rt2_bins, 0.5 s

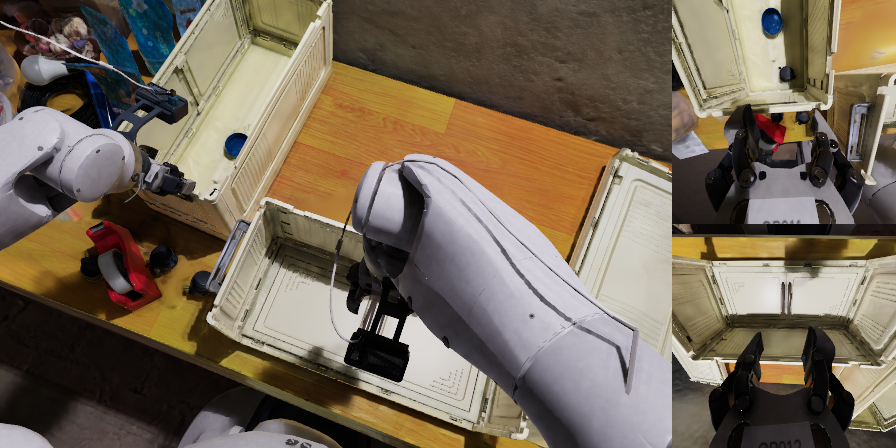R 325 -8 281, -19 -3 -98, -2 100 -2, 55. L 412 375 250, 38 -1 -92, -12 -99 -3, 74. Camera 182 6 938, 33 12 -93, 35 -94 0

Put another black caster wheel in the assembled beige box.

0 128 128 128 128 128 128 141 86 118 91 125 127 116 78
